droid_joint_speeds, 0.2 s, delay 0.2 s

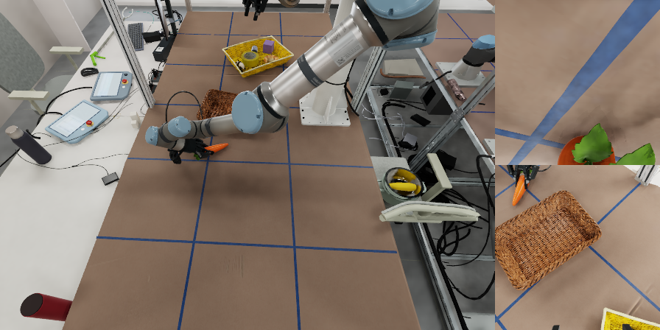R joints 46 -58 137 -113 114 20, 410 -195 409, 24 24 -94, 70 -71 0, 62. L joints -57 -147 -25 -77 -164 -27, 597 340 20, -63 -33 -70, 48 -88 -1, 35. Camera 374 1117 1003, 3 -58 -82, -100 -4 -1

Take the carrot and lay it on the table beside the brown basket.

[0.00, 0.00, 0.00, 0.00, 0.00, 0.00, 0.30, -0.01, 0.03, -0.04, 0.01, -0.03, 0.00, 0.24]
